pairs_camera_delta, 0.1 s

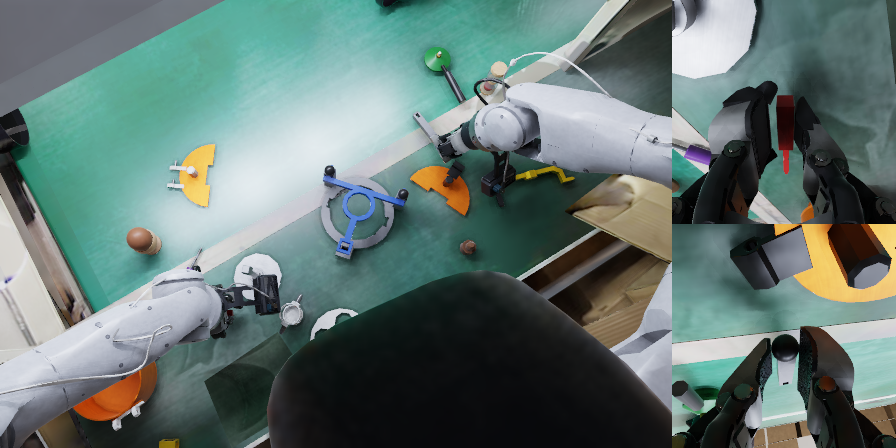R 217 -158 1054, -31 5 95, -80 53 -29, 18. L -208 170 989, 7 19 98, 15 97 -20, 11. Camera 1037, 0 -19 -98

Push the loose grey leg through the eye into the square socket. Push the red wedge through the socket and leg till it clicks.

R: position x=-13 y=-8 z=-35 rotation rx=-1.1 ry=-2.7 rz=+6.1 grip=-13 | L: position x=-1 y=-17 z=-38 rotation rx=-1.3 ry=+4.0 rz=-4.0 grip=-11
